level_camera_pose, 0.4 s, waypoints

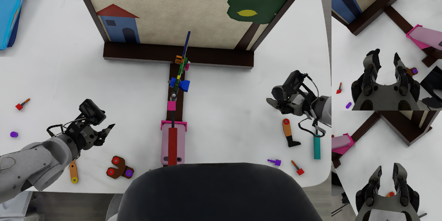R 347 974 211, -70 62 36, 61 25 75, 31. L -181 911 122, 51 67 54, 71 3 -71, 36. Camera 1072, 0 99 17, 100 0 0
R587743303430562536561525575031 L455728280551567554571503429036

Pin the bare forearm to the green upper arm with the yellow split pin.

R604755297445572543561499579033 L442738266531574560590498456036
